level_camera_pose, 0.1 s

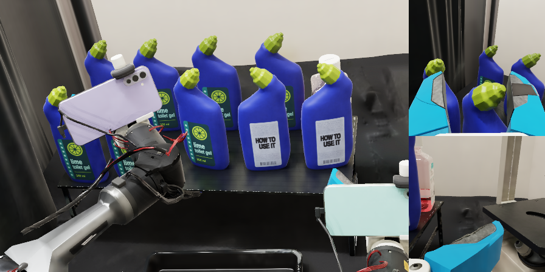R 201 647 757, 25 0 97, 97 3 -25, 141. L -274 511 928, -42 1 91, 91 -4 42, 92. Camera 883, -9 57 82, 99 16 0
R550662439525500597597503475141 L432628482458501591591496542092

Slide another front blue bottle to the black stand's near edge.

L432635483458506591591499542122
